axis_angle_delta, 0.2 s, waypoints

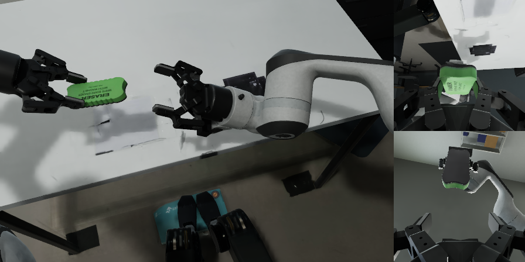R 611 66 271, 14 86 48, -97 21 -10, 85. L 653 225 258, -13 -84 -53, 99 -16 1, 47. Camera 209 86 769, 50 -12 -86, -24 -97 0

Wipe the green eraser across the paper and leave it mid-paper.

right position: -0.1 0.7 0.6; rotation: 0.33 0.94 0.09 5.8; gripper: 8.5
left position: -1.2 -1.2 3.3; rotation: -0.46 0.35 -0.82 3.1; gripper: 0.8
